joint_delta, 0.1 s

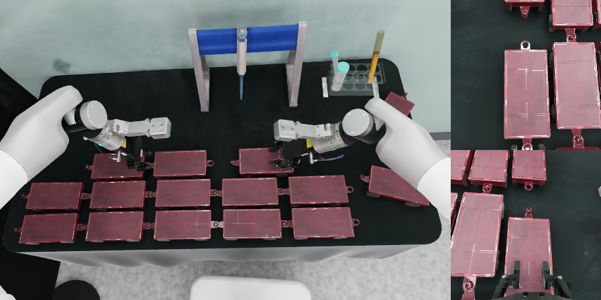R joints 70 39 -93 -68 40 0 51, 476 -59 76, 1 71 -70, 100 6 8, 30. L joints -95 54 121 -76 -35 12 -58, 456 295 79, 2 -27 -96, -100 -7 0, 31. Camera 142 2 886, 39 8 -92, 5 -100 -7

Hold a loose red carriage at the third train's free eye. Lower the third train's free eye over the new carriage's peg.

R498516500498498489501501 L501466490472486553521501
